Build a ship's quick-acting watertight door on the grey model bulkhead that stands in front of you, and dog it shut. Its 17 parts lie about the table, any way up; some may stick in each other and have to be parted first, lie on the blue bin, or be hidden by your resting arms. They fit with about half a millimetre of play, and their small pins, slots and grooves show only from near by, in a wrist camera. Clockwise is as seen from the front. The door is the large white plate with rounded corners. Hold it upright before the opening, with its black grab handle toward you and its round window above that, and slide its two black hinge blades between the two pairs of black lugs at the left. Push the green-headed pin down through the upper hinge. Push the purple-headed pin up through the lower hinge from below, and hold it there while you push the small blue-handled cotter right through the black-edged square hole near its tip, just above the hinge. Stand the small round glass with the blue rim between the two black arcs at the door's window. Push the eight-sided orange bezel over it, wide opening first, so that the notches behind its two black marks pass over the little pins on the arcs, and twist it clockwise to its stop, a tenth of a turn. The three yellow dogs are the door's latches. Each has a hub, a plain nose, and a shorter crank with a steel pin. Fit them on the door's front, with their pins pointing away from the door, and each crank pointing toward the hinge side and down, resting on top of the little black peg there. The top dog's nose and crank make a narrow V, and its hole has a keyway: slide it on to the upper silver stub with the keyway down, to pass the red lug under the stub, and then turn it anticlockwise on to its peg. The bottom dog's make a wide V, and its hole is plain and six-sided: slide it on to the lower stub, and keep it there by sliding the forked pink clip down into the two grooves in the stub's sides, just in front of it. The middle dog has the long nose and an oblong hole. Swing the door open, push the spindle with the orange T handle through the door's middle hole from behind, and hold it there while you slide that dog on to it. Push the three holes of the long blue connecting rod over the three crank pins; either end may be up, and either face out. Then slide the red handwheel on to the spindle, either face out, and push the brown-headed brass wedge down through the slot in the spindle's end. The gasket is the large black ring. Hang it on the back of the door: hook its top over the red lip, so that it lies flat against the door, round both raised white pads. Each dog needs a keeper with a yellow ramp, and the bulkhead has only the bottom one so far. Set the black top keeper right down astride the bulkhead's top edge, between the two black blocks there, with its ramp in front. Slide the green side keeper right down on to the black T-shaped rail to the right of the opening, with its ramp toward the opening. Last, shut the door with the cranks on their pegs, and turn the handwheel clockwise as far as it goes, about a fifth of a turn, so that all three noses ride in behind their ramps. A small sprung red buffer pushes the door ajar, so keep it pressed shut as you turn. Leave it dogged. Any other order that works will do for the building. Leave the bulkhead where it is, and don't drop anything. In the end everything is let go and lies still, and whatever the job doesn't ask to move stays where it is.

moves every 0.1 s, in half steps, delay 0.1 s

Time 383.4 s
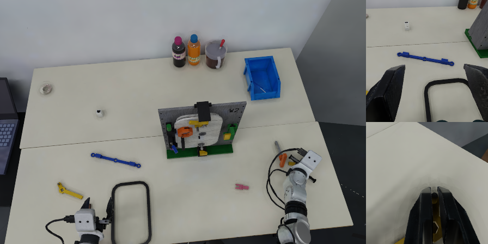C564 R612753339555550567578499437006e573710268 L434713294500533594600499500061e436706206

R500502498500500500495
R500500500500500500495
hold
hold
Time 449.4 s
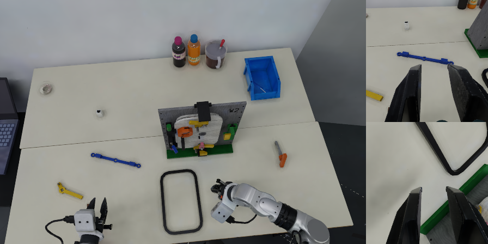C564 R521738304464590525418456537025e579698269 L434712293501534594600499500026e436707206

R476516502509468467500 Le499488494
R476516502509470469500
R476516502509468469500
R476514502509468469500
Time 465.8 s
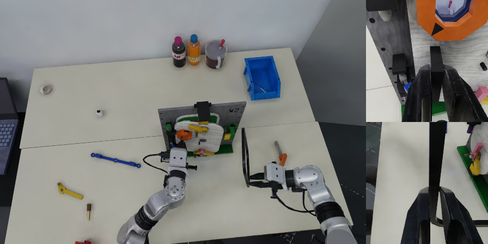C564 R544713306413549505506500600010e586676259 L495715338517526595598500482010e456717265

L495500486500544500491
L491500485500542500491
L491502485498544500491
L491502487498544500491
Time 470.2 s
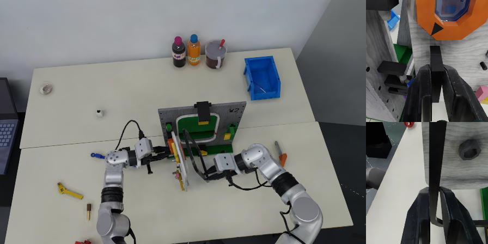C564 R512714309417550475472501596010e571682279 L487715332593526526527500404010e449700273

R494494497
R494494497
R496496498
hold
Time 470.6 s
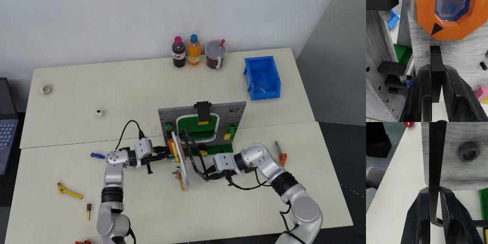C564 R511714309417550475472500596010e571682279 L487715332593526526527500404010e449700273

hold
hold
R490500495
R481500492
R475502492
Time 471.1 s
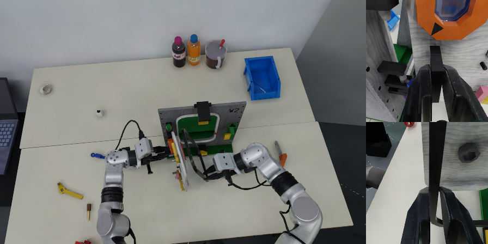C564 R511713309417550475471500596010e571681279 L487715332593526526527500404010e449700273

R475504492500502502492
R478510494497502508492
R478514494497502514492
R478512494494502518492
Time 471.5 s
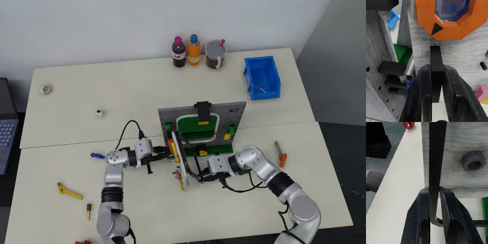C564 R507715307416549475472500596010e570682280 L487715332593526526527500404010e449700273

R478504494496500518492
R480500494496500518492
R482502494496498518492
R484504497497500516492
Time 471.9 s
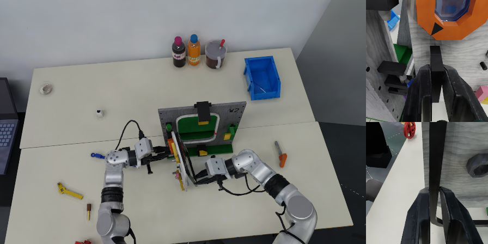C564 R503717306412540474472500596010e570686280 L487715332593526526527500404010e449700273

R486506495497500514492
R490506497497500510492
R496504498497500506492
R500504498
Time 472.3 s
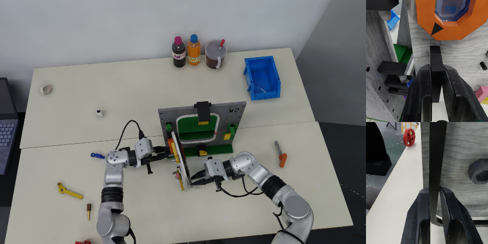C564 R501717306410534474472499596010e569689280 L487715332593526526527500404010e449700273

R500502496
hold
hold
hold
hold
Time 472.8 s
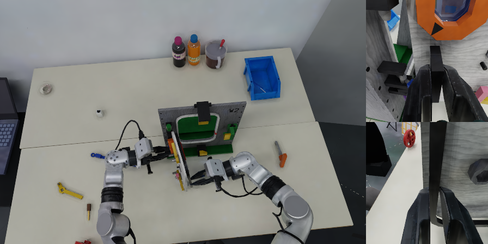C564 R501717306409533474472499596010e569689280 L487715332593526526527500404010e449700273

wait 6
R496502498498498504492
R492502497497498510492
R488502495495498512492
R485502493495498514492
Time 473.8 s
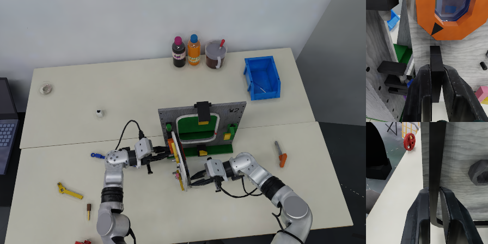C564 R500717305408528474472499596010e568691280 L487715332593526526527500404010e449700273

R487502493497498508492
R488502495
R489504493
R489504493
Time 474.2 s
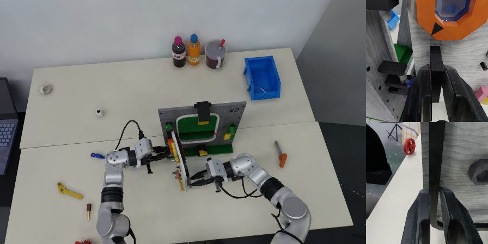C564 R500717305407525474473499596010e568692280 L487715332593526526527500404010e449700273

R489504493
R489504493
R489502493
R494500495
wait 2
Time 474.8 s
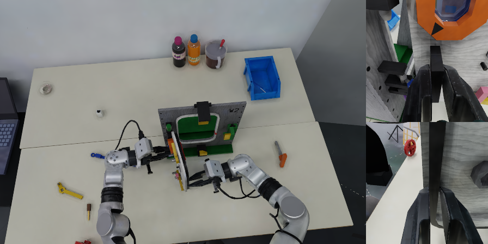C564 R498718305407524473472500596010e568693280 L487715332593526526527500404010e449700273

R500500500500500500515
R500500500500500500515
R500498500500500500512
R499494506
R513492509
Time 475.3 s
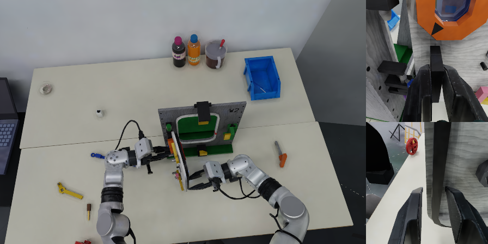C564 R498719304408525472471501596023e568693280 L487715332593526526527500404010e449700273

R525488512
R529486515
R519490512
R517492512
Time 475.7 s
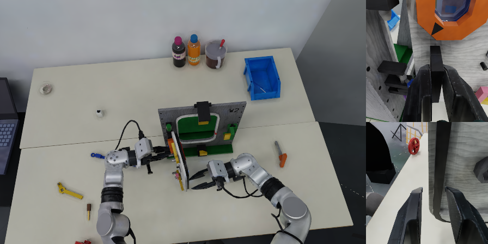C564 R501717304408525471470501595023e569692280 L487715332593526526527500404010e449700273

R517492510
R519492512
R519492512
R519494512
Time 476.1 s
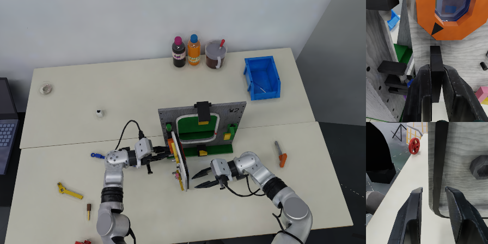C564 R504717305408525470470501595023e569692280 L487715332593526526527500404010e449700273

R519494512
R513496509
R507496507
R506498505
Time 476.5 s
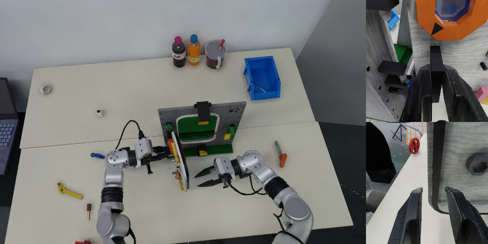C564 R506716306408525470470501595023e570692279 L487715332593526526527500404010e449700273

R506498505
R503498506
R503498506
R502498504
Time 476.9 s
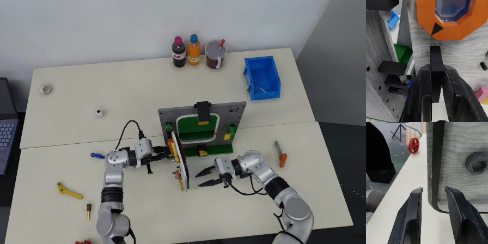C564 R506716306408525471470500595023e570692279 L487715332593526526527500404010e449700273

hold
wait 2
R529508513496516496505
R556516523493530489505
R545512518493524491500
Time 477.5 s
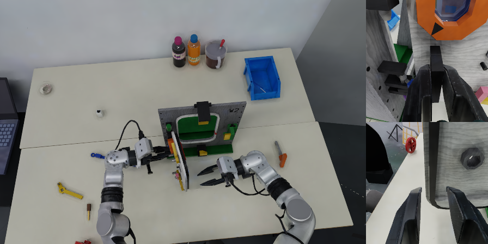C564 R510717308406526477477501597026e572691278 L487715332593526526527500404010e449700273

R537512509491524491500
R545518510489530489500
R559522511489538487500
R557522511489538487500
